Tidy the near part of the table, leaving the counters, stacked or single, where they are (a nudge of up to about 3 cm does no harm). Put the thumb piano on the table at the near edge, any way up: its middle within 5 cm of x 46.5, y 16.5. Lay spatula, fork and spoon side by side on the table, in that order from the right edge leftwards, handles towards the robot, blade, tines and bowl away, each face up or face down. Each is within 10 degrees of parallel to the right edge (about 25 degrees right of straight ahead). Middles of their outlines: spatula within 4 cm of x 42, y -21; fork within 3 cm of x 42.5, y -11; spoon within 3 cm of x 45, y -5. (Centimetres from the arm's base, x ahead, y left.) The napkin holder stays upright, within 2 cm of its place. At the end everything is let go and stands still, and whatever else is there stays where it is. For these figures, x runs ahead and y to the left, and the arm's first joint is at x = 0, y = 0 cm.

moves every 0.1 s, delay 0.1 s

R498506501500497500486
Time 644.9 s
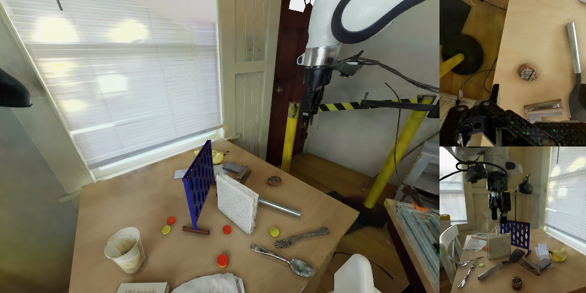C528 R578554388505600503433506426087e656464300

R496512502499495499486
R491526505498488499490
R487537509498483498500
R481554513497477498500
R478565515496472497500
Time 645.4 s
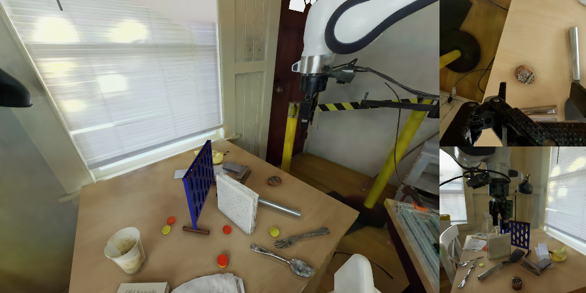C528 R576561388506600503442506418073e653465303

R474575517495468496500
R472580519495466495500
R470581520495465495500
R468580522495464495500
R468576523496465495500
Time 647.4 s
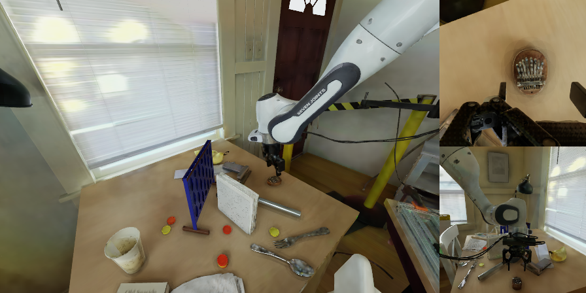C528 R557619400518598506528501404073e613484330

hold
hold
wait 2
R500505501500495500500
R500511503500491500500
R503526504500491500500
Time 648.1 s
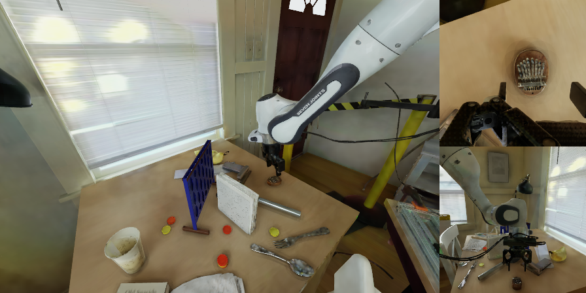C528 R557619401518598506530500405073e613484330

R505539506500492501500
R506542505500495501500
R507539503501497501500
R504529501
R502520499
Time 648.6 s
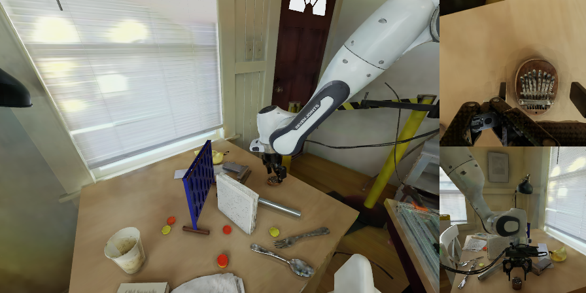C528 R560631402519598506537498407073e610489334

R500510499
R499504500
hold
hold
hold
hold
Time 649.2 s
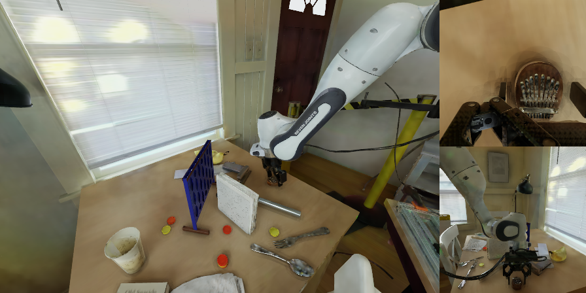C528 R560635402519598506538499407073e609491335

R500500499501500502460
R502501499500500501460
R503500498500501501460
R503499499500501500460
R502499499500501500460
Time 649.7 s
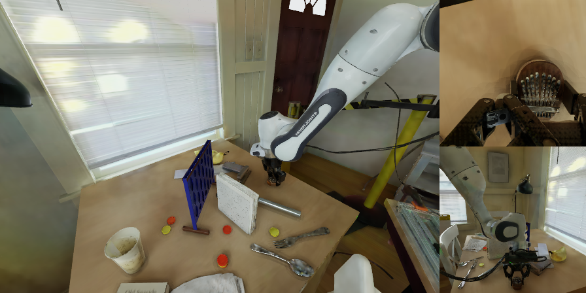C528 R560635402518598507538500408051e609491336

R502499499500501500460
R502499499500501500460
R502499499
R502499499
hold
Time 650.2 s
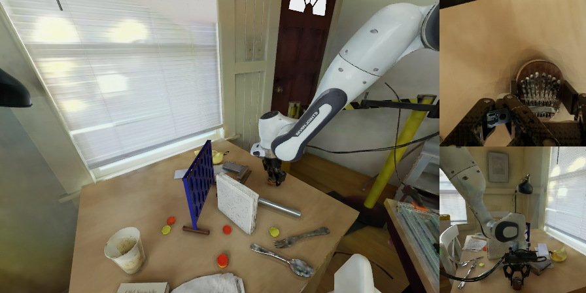C528 R560635402518598507538500407051e609491335

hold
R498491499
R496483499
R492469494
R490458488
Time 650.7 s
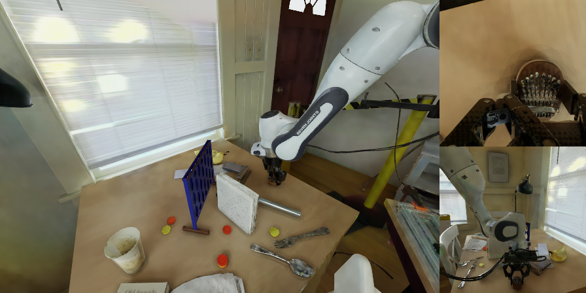C528 R560634402517598508537501407051e610490335

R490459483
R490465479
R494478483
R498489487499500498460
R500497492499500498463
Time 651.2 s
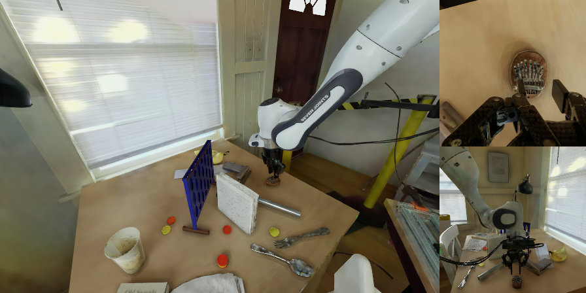C528 R556622398516598508537502407033e613484330

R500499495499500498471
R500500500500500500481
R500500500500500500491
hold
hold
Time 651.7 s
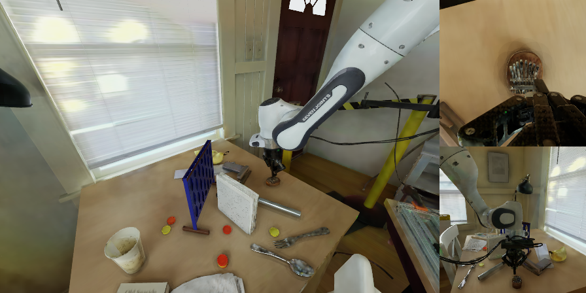C528 R557622397516598508537501407000e614483329

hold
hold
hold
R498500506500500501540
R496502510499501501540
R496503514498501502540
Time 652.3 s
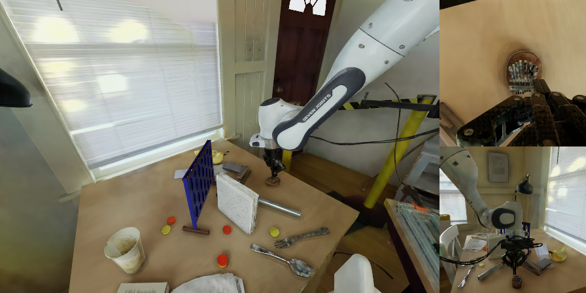C528 R557622398516598508537501407008e614483330

R494505516498501502540
R493506512498500502540
R492507508498499501540
R492514504497499501531
R493519503497499501522
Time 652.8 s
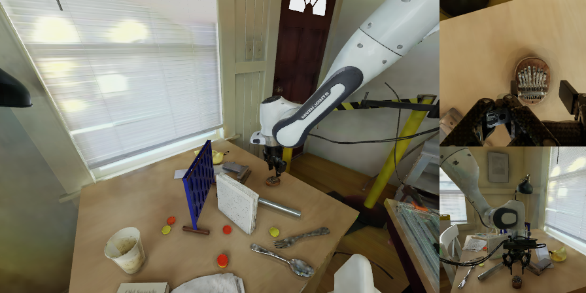C528 R558621401515598508535502406057e614484331

R496528504498499501512
R497534505
R497535505
R498533504
R497527503
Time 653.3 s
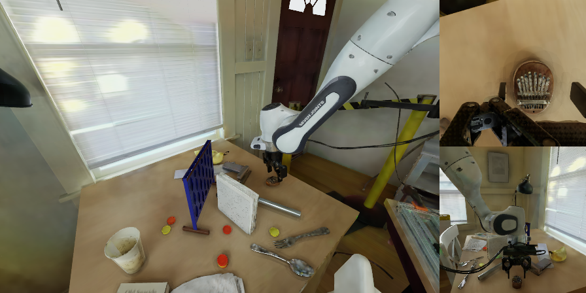C528 R559629401516599507534501406074e612487333

R496521502
R495515502
R494510503
R494508503
R494507503
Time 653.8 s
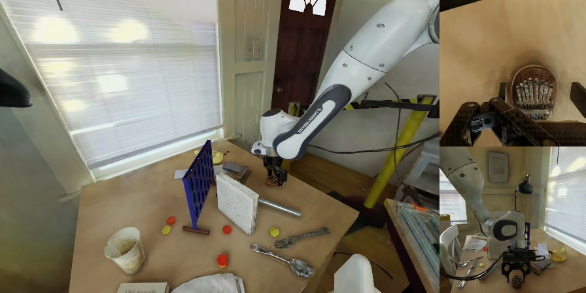C528 R560633401516599507535501406074e610489335

R494507503
R494507503
R495507503499499501460
R496506503499499501460
R497504502499499501460
R498502502499499500460
R499500501499499500460
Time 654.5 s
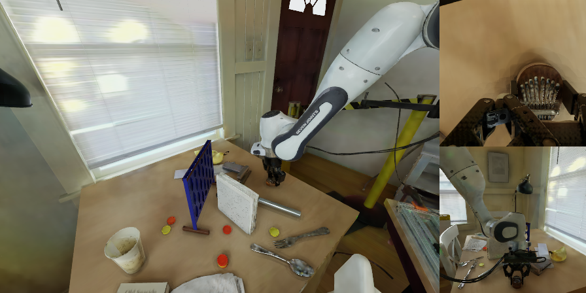C528 R559635401514599506536501407051e610491336

R500500500500500500460
R501500499500500500460
R501500498
R501500498
R501500498
R501500498
R501500498
R501500498
R501500498
R501500498
R501500498
R501500498
R501500498
R501500498
R501500498
R501500498
R501500498
R501500498
R501500498
R500492498
R499484497
R495470493
R492456490
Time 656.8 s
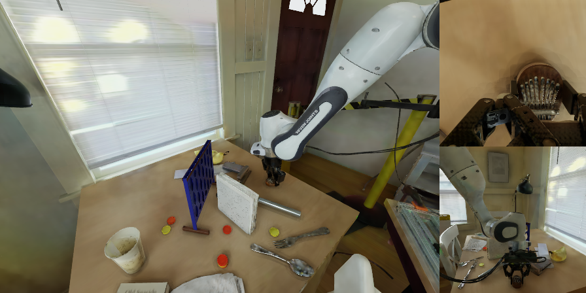C528 R558635401514599506536500407051e610490335

R492453489
R494457488
R498469492
R502480496
R503487500
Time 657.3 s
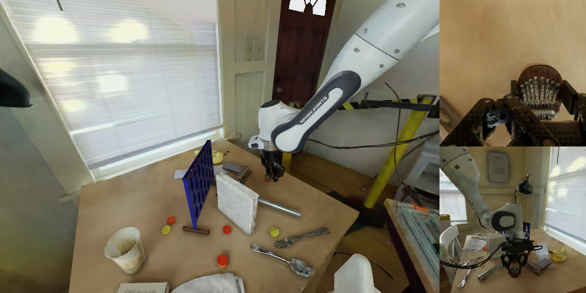C528 R554624396513599506537501407051e613485331

R503490502
R502490504
R502490504
R501490504
R500492505
